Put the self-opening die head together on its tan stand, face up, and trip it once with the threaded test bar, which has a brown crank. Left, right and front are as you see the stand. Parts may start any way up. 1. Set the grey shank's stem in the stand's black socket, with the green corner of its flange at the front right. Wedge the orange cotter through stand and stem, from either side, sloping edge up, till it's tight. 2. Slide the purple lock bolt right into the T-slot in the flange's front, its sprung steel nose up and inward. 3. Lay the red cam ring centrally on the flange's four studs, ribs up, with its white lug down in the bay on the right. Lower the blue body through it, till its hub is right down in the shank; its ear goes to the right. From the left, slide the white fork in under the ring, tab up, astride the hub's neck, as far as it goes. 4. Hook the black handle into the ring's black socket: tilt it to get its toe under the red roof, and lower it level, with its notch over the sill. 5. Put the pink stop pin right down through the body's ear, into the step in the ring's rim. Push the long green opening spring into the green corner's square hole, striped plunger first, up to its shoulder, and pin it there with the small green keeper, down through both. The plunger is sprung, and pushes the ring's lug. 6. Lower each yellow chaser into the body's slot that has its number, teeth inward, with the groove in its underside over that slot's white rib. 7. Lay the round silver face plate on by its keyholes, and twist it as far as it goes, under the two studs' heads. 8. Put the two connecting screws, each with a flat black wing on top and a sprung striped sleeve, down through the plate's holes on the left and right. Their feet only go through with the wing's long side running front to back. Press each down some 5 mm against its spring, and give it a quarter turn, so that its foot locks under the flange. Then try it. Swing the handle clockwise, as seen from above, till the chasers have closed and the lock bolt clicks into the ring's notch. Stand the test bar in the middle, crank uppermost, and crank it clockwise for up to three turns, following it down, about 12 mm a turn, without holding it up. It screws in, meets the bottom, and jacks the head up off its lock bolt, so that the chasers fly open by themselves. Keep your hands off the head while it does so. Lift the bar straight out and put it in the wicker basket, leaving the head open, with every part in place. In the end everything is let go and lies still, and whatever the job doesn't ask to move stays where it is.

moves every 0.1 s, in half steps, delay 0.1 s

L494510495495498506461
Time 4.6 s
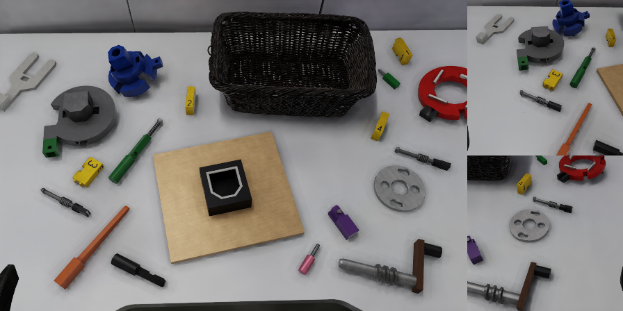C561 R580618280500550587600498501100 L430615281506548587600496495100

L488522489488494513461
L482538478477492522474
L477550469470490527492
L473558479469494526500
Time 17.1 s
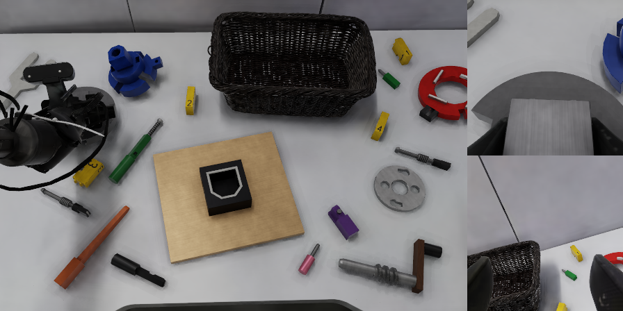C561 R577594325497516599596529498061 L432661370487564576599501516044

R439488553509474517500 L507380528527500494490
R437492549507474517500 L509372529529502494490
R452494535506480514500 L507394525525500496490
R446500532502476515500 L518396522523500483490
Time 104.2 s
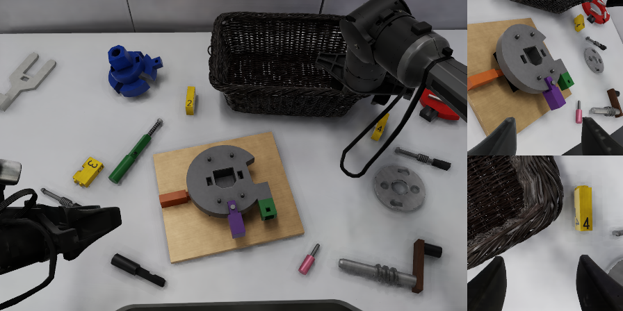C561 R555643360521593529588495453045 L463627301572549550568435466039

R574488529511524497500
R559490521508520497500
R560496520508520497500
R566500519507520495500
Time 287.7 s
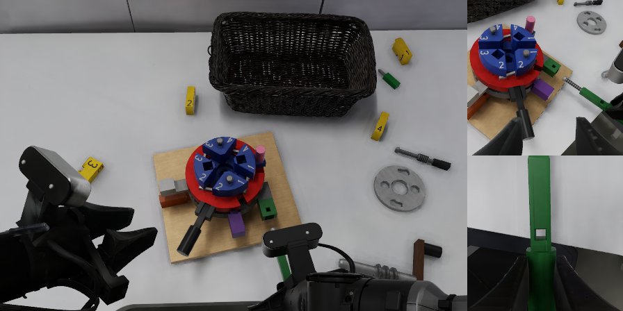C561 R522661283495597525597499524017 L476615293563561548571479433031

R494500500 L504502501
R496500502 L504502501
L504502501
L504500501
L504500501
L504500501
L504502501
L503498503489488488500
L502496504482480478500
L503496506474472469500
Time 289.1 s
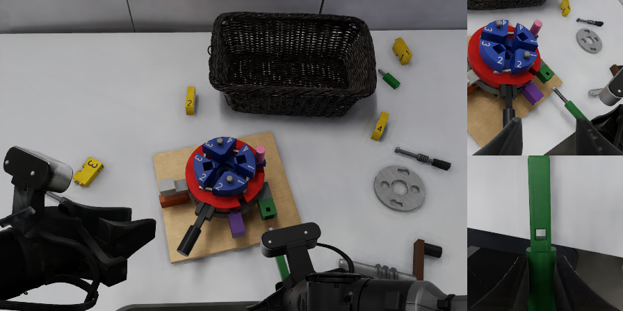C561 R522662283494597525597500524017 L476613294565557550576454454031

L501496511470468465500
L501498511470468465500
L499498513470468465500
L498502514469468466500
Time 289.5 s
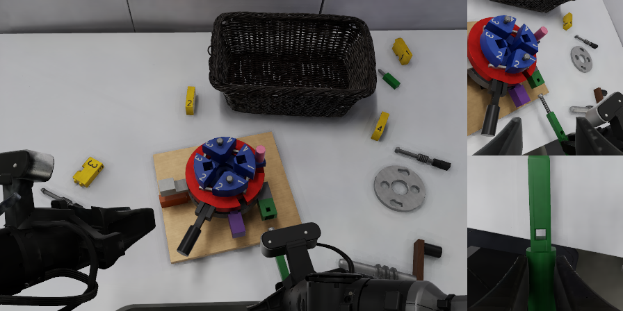C561 R522662283494597525597500524017 L476613295566554552573436476031

L497504516469468466500
L497510516469468469500
L498516517469470472500
L499530516474476482500
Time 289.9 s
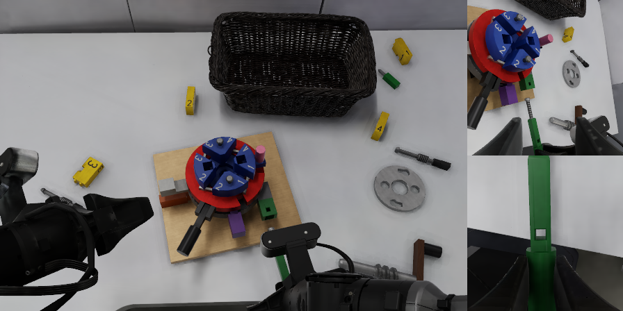C561 R522662283494597525597500524017 L475613297565553555564423499031

L501538514478484491500
L504544514483488498500
L502540513486492501500
L502532510489494501500
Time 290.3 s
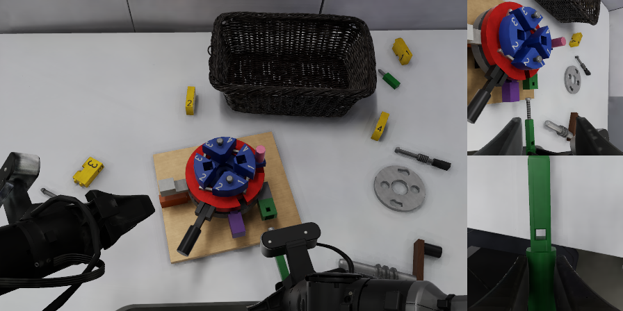C561 R522662283494597525597500524017 L475618299563556554561421511031

L502528507492496503500
L502528507492498503500
L502528507493498505500
L500528506495498506500
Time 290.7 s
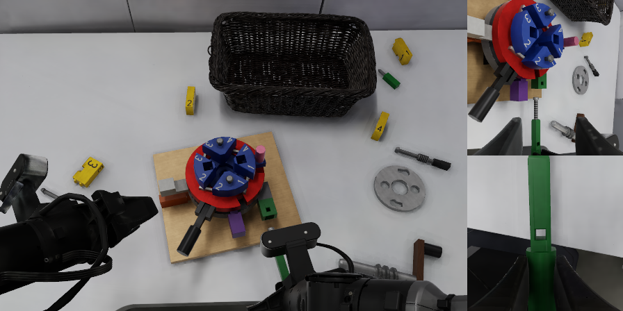C561 R522662283494597525597500524017 L475621299562559552562423514031

L502528504494498503500
L502520504
L502516504
L502510504
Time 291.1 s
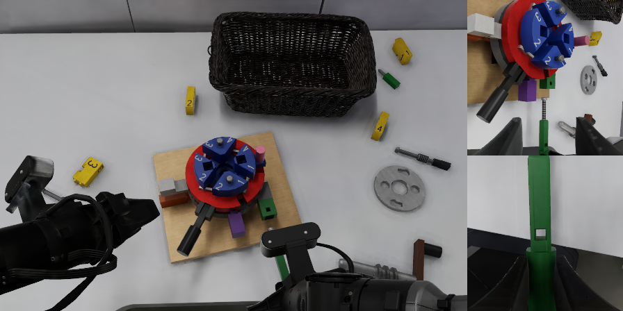C561 R522662283494597525597500524017 L475624300560561552563424516031

L500510503
L501510501
L501510501
L500508503
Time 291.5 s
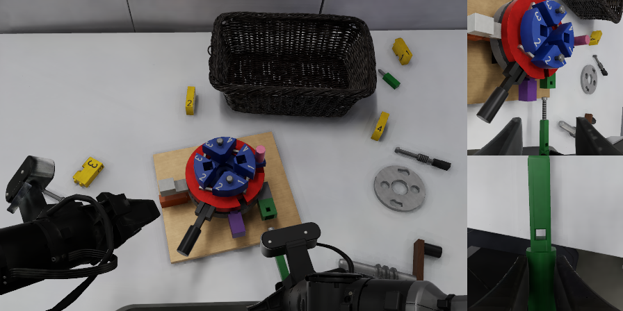C561 R522662283494597525597500524017 L475624300561561551563424515031

L500508503
L500508503
L500508503
L500508503
L500508503
L501508501
R499498504499502501490 L501508501
R499496510 L500508503
R500496508 L500508503
R502496510 L501506501
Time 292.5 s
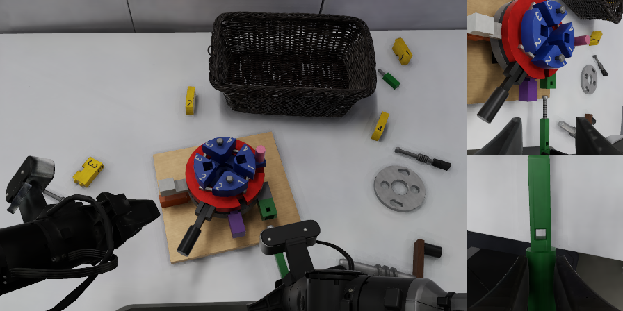C561 R522661285494597525597500525017 L475624300561561551563424515031

R502494510 L501506501
R502496507 L502506504
R501498501 L500506503
R503498500 L500506503
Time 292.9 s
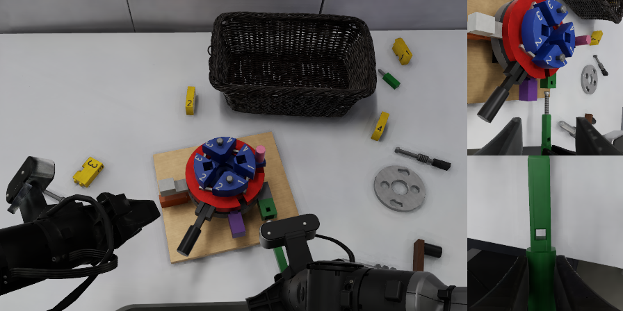C561 R522661286494597525597500525017 L475624300560561551563424516031

L500504503
L500504503
L501506501
R504500498 L501506501
L501504501
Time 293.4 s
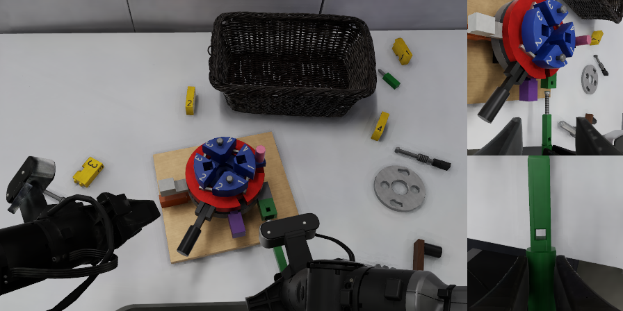C561 R522660286493597525597500524017 L475624300560561551563424516031

L500506503
L500506503
L500506503
L501504501
L501504501
R500498506 L501506501
R501498511 L501506501
R499498510 L500506503
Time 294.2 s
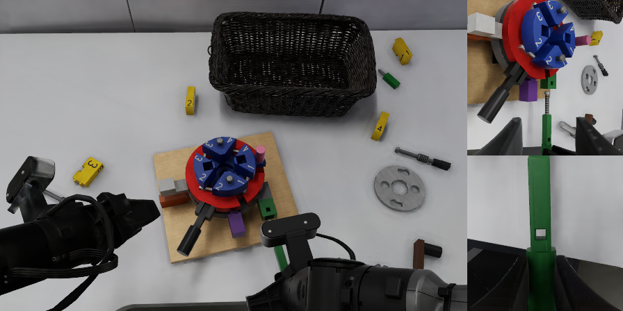C561 R522660287493597524597501523017 L475624300560561551563424516031

R496498513 L500506503
R495500514 L500506503
R498502511 L501506501
R497502506 L501506501
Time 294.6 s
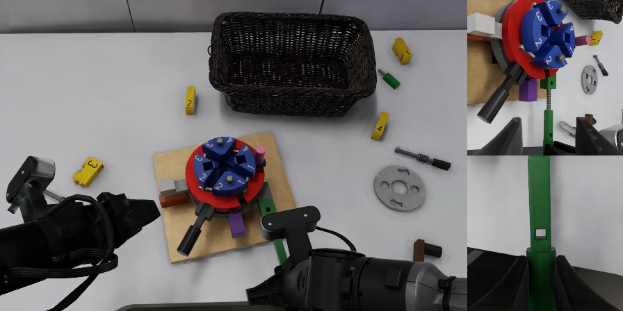C561 R522660289493597524597501524017 L475624300561561551563424515031

L501506501
L501506501
L500506503
L500506503
L500506503
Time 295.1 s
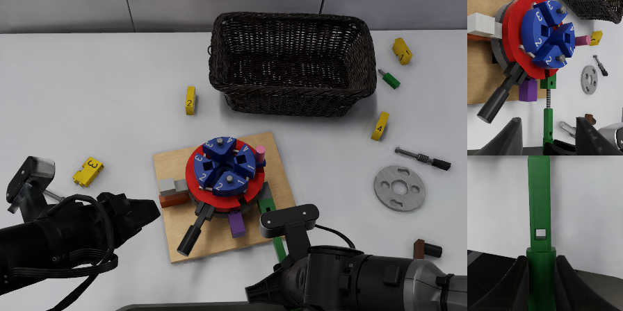C561 R521660289493597524597501524017 L475624300561561552563424516031

L501506501
L501506501
L501506501
L500506503
L500506503
L501506501
L501506501
R498500514 L501506501
R493500529501500501490 L500506503
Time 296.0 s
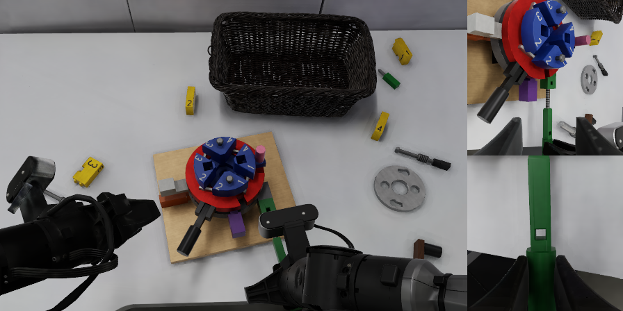C561 R521660289494597524597500523017 L475624300561561551563424516031

R494500524 L500506503
R494500524 L500506503
R494500524 L501506501
R493500526 L501506501
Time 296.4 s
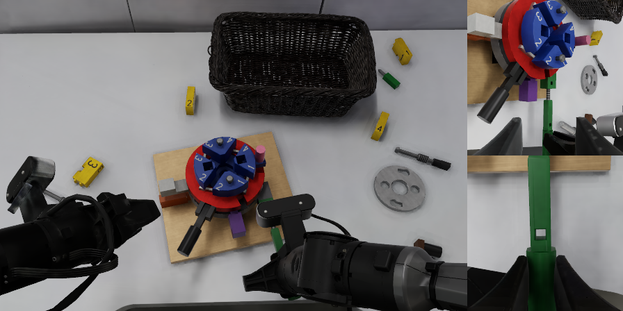C561 R521660294494597525597500524017 L475624300561561551563424516031

R495500517 L501506501
R495500514 L500506503
R495500514 L500506503
R495500514 L500504503
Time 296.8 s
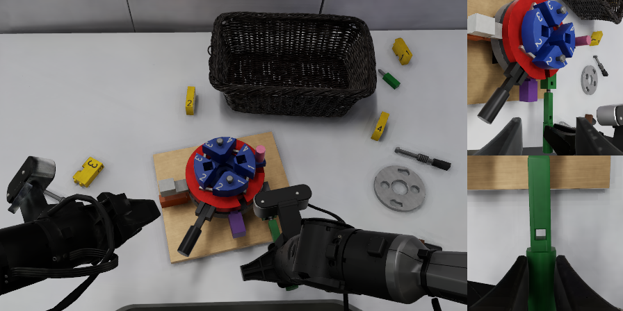C561 R520660296494597525597500524017 L475624300560561552563424516031

R495500514 L501504501
R494500516
R494500513
R496498507
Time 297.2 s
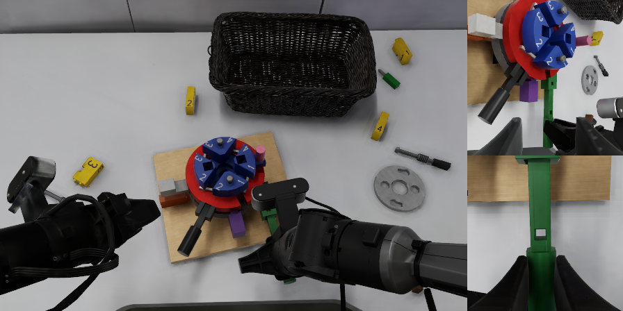C561 R519660299494597525597500524017 L475624300560561552563424516031

hold
hold
hold
hold
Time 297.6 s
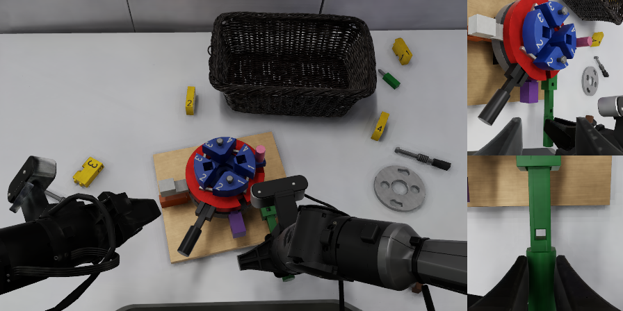C561 R519660299494597524597500524017 L475625300560561552563424516031

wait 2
R496500513
R493500523
R492500530
R493500529
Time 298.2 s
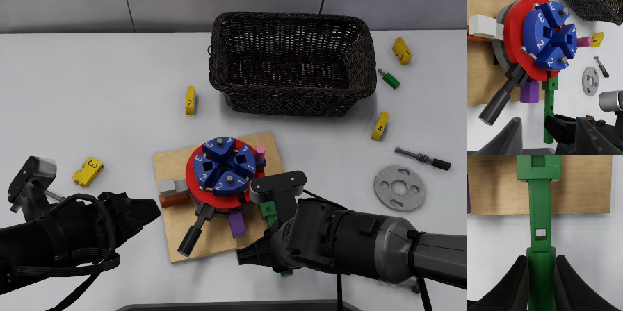C561 R518660302493597524597501523017 L475625300560561552563424516031

R495500520
R497500516
R495498514
R495498514
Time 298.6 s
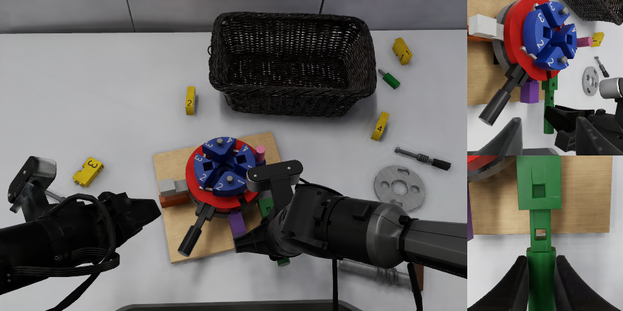C561 R518660305493597524597501523017 L475625300560561552563424516031

R497500516
R497500516
R497500516
R499500510
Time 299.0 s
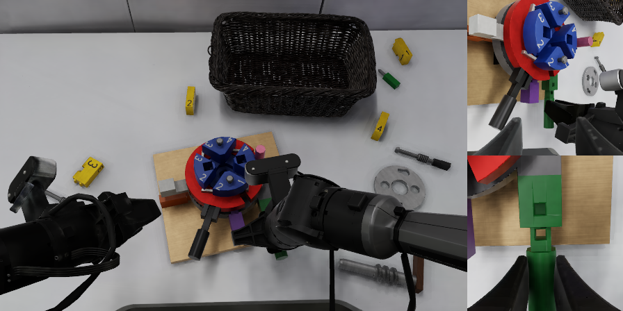C561 R517660308493597524597501523017 L475625300560561552563424516031

R499500504
hold
hold
hold
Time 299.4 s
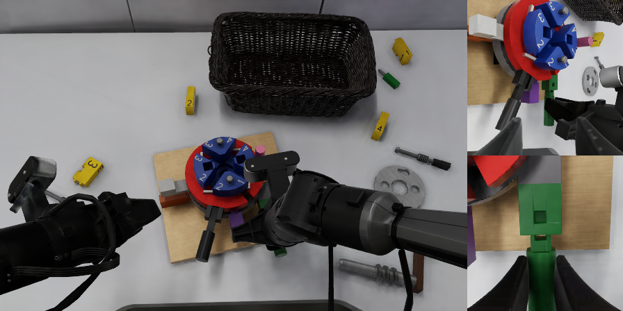C561 R517660308493597524597501523017 L475625300560561552563424516031

R499500501501500499527
R499500501501500499527
R500500500501500499521
hold
hold
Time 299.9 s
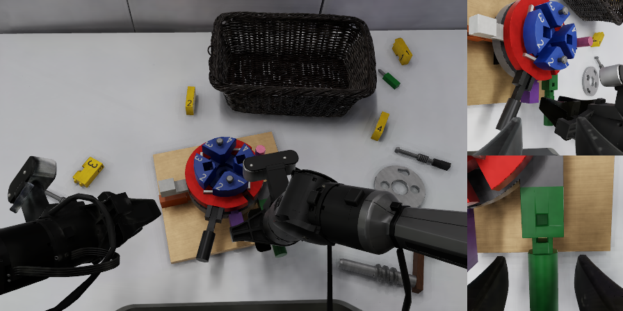C561 R517660308493597524597501524043 L475625300560561552563424516031

hold
hold
R503488497
R503476494
R502452491
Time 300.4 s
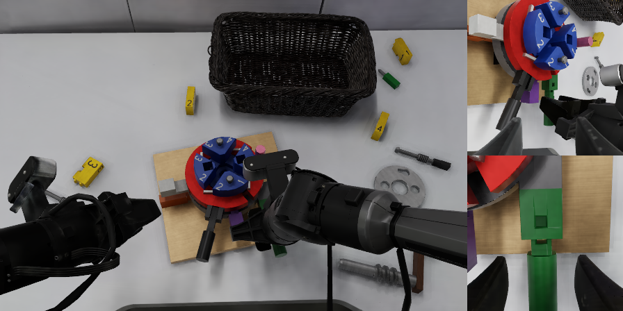C561 R517660309494597525597500523043 L475625300560561552563424516031

R502430489502498504500
R500404508504496514500
R500386530505492521500
R504392552508486524500
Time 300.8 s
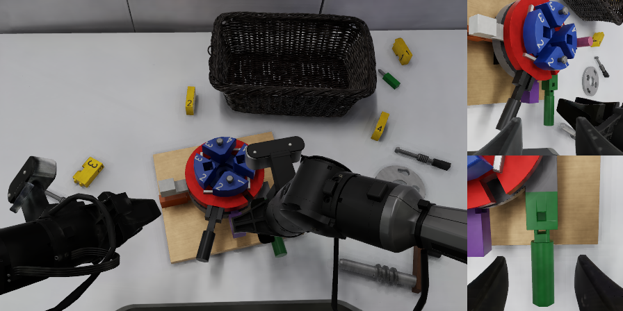C561 R516647310488596527597505524043 L475625300560561552563424516031

R512406565508484524500
R516432571508480518500
R519450574508480515500
R521464575508478512500
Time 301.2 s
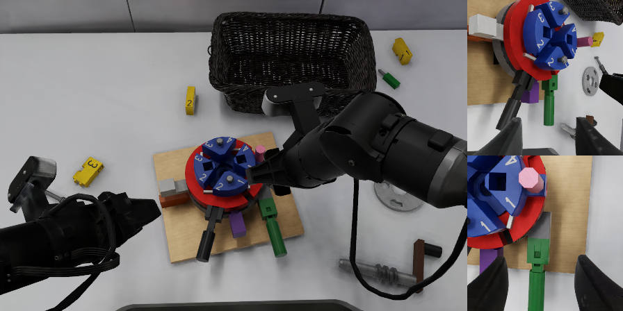C561 R519634323476593529593514533043 L475625300560561552563424516031

R525474577509478511500
R516486554506484508500
R518490554507486507500
R523488564510486507500
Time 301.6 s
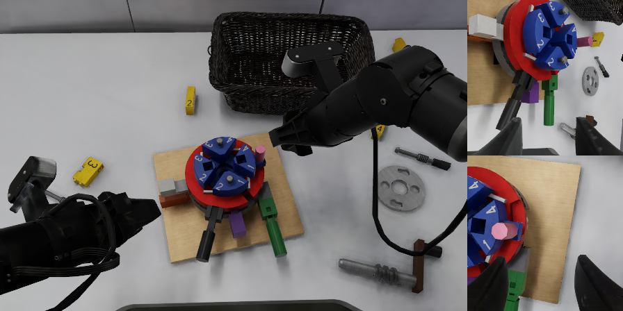C561 R524632333470591529590516541043 L475625300560561552563424516031

R517488556510486507500
R526488561512488508500
R532490566515488508500
R529490564515488508500
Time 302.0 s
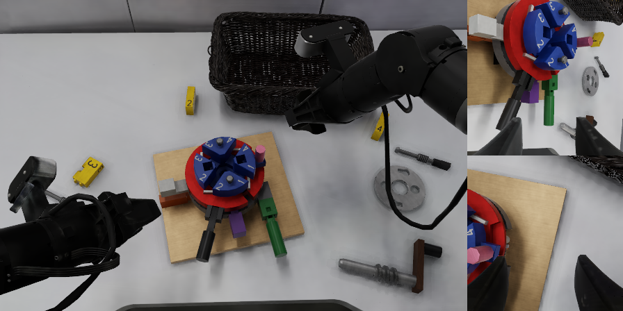C561 R530631344465588531586517548043 L475625300560561552563424516031

R535490566517490508500
R539490567519490506500
R540490566519490506500
R546490566520492505500
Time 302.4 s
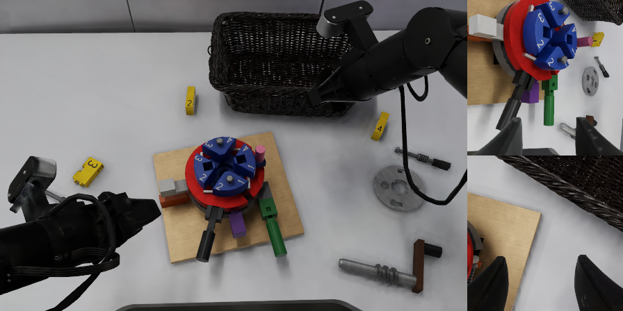C561 R536631352462586535583516554043 L475625300560561552563424516031

R550492567520492505500
R553492567521492503500
R559494566521494503500
R561498563521494500500
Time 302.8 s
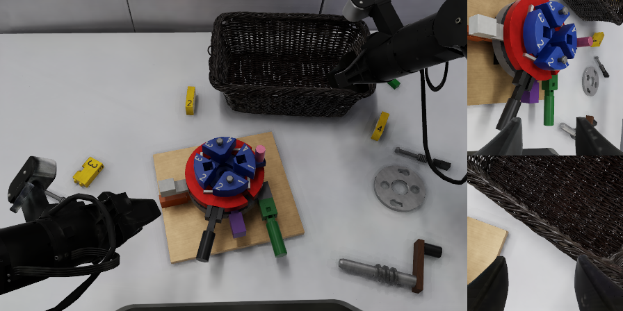C561 R545632362459582540580512558043 L475625300560561552563424516031

R566500565521496500500
R546498547517498502500
R548500543516498501500
R555504544517498499500
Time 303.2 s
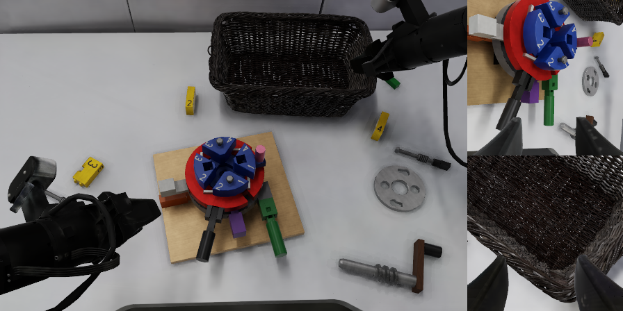C561 R555634371458578546579507561043 L475625300560561552563424516031

R565510550518498498500
R553506543515500498500
R554514538513502498500
R559522537513502498500
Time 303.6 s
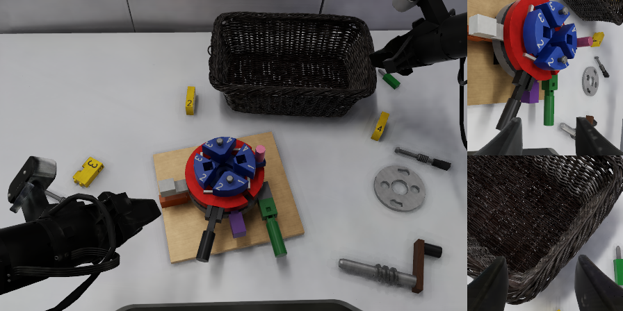C561 R564637376459576550578502562043 L475625300560561552563424516031

R564532539513502498500
R553524531510502498500
R547532526507502498500
R546542523
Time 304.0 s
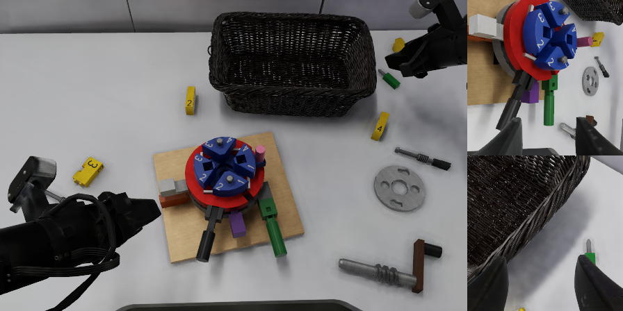C561 R572643380460576551579500562043 L475625300560561552563424516031

R548550522504504498500
R538536518
R533530514
R527526511503504500500
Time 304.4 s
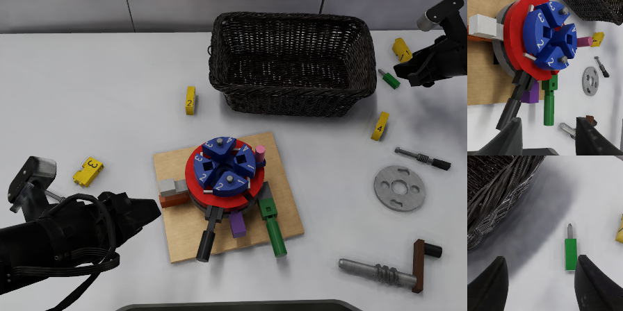C561 R578651382461576552579499561043 L475625300560561552563424516031

R529526510
R526526510
R519516509
R516510509
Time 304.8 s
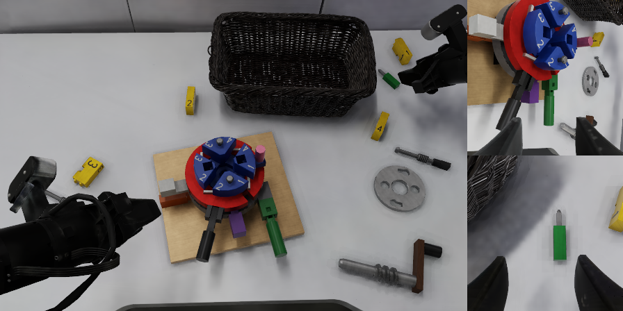C561 R582657382461577551579500561043 L475625300560561552563424516031

R515506508503502500500
R515508508
R515508508
R515508508
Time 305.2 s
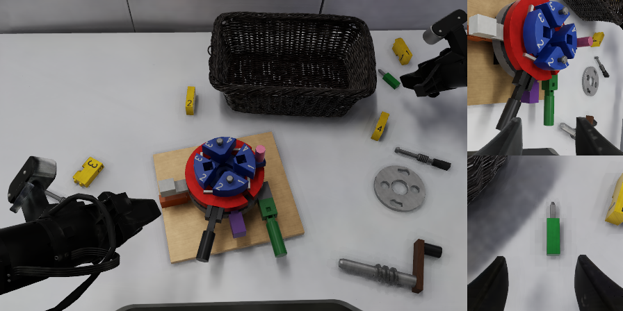C561 R584659382461577551579500561043 L475625300560561552563424516031

R515506508503504500500
R512500508
R507496507
R505494507
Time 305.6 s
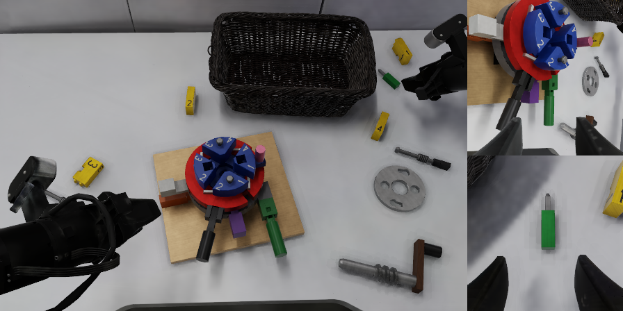C561 R585661382462577551580500560043 L475625300560561552563424516031

R505494507
R505494507
R505492507
R503492506
R503492506
R505492507
R503494506
R503494506
R505492507
R505492507
R495508520504502501486
R487522532504504501486
R487522529504504501492
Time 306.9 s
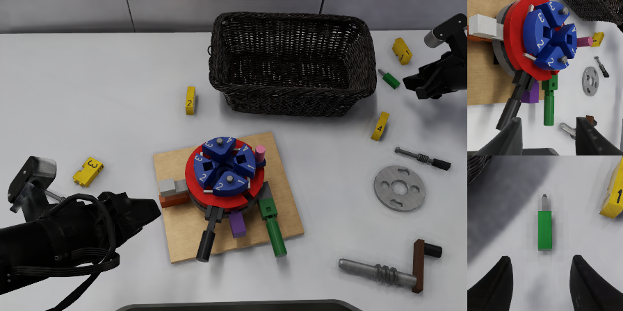C561 R585663384462577551580500559030 L475625300560561552563424516031

R484522529
R483516528
R486514528506502500500
R488510522
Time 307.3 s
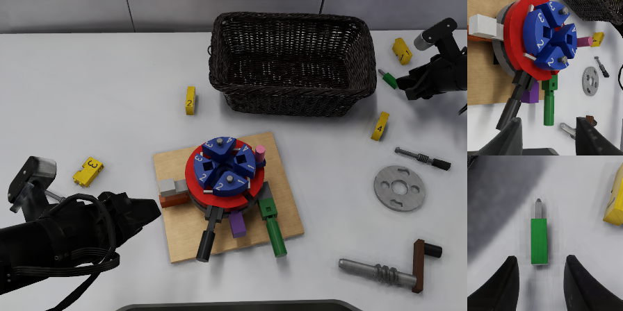C561 R583668388463577552581500559029 L475625300560561552563424516031

R490506520
R490504520
R488504519
R492500515
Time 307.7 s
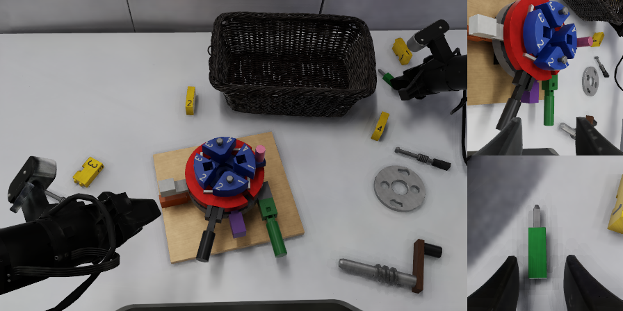C561 R582670389463577552581499559029 L475625300560561552563424516031

R492500515
R491500516
R492500515
R492498512
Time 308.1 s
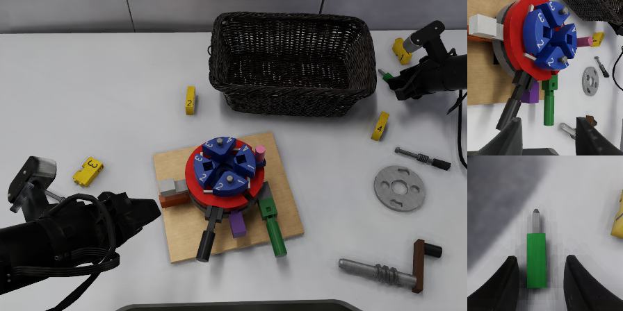C561 R581672391463577552581499559029 L475625300560561552563424516031

R495494509
R496492510
R498490509
R496490507
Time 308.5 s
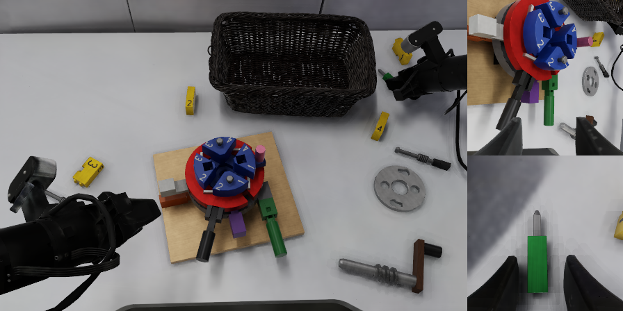C561 R581672391463577552581499559029 L475625300560561552563424516031

R496492507
R496492507
R496492507
R496492507
R496492507
R497492506
R499494504
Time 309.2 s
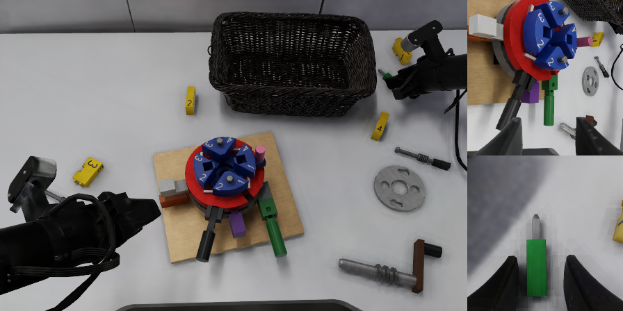C561 R581672391463576553581499558029 L475625300560561552563424516031

R500496503
R500496503
hold
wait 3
R500498500501500501470 L511498499504508504469
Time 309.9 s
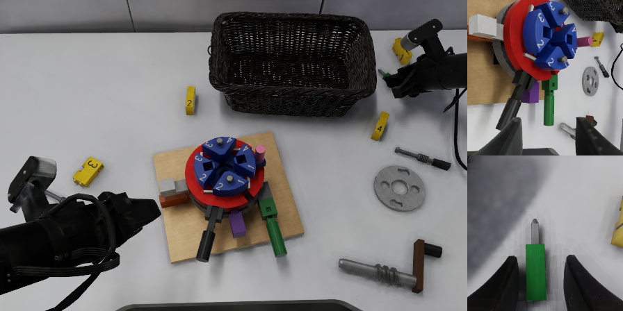C561 R581671392463576553581499558029 L475625300560561552563424516031

R500498500500500500470 L524496500510516507469
R499486499499500501485 L541494502519526509482
R497474494499500501490 L551490506526534510500
R495446493497500503490 L560488508530538511500
